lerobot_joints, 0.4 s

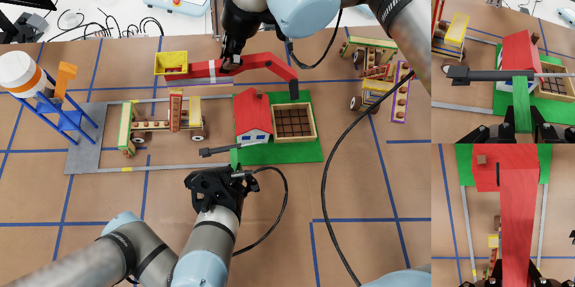R joints 104 -66 65 -92 -76 103, 612 -14 326, -1 27 -96, -100 -2 1, 24. L joints -132 -101 -133 14 111 -42, 405 -33 200, 77 -20 -60, 2 -94 34, 18. Camera 192 -19 828, 41 5 -91, 0 -100 -5
{"right_j1.pos": 103.8, "right_j2.pos": -66.4, "right_j3.pos": 64.9, "right_j4.pos": -92.0, "right_j5.pos": -75.8, "right_j6.pos": 102.7, "right_grip.pos": 27, "left_j1.pos": -131.8, "left_j2.pos": -101.3, "left_j3.pos": -132.6, "left_j4.pos": 13.6, "left_j5.pos": 111.1, "left_j6.pos": -42.0, "left_grip.pos": 21}

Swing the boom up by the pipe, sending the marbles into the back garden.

{"right_j1.pos": 101.8, "right_j2.pos": -68.0, "right_j3.pos": 67.8, "right_j4.pos": -93.1, "right_j5.pos": -75.6, "right_j6.pos": 100.7, "right_grip.pos": 0, "left_j1.pos": -131.8, "left_j2.pos": -101.3, "left_j3.pos": -132.6, "left_j4.pos": 13.6, "left_j5.pos": 111.1, "left_j6.pos": -42.0, "left_grip.pos": 0}
